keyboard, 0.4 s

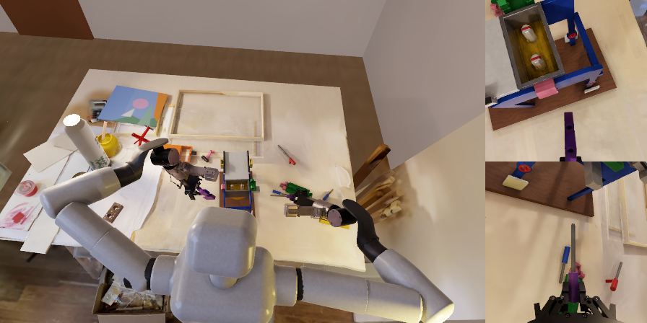R 232 1056 561, -49 63 61, 4 -68 73, 13. L -151 1044 579, 35 93 1, -25 10 -96, 14. Camera 1152, 2 82 57, 100 -3 0

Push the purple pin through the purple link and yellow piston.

R> a16 f1 w2 i9 q1 x12 L> d2 f8 w2 k2 q2 l9 x14
